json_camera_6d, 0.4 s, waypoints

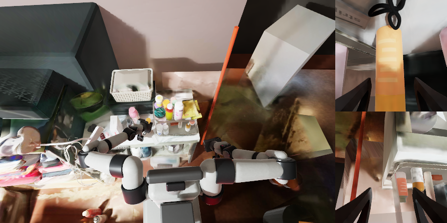R 260 191 1180, -15 -10 98, -97 21 -13, 52. L -137 77 1299, 28 -25 93, -93 -32 20, 53. Camera 1225, -1 -51 -86
{"right": {"position": [0.260, 0.191, 1.180], "rotation": [0.196, 0.972, 0.133, -0.969, 0.212, -0.126], "gripper": 0.052}, "left": {"position": [-0.137, 0.077, 1.299], "rotation": [-0.248, 0.916, 0.317, -0.928, -0.319, 0.195], "gripper": 0.053}}

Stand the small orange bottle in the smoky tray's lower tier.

{"right": {"position": [0.260, 0.191, 1.180], "rotation": [0.195, 0.972, 0.133, -0.969, 0.212, -0.126], "gripper": 0.052}, "left": {"position": [-0.135, 0.078, 1.301], "rotation": [-0.257, 0.914, 0.314, -0.924, -0.327, 0.198], "gripper": 0.039}}
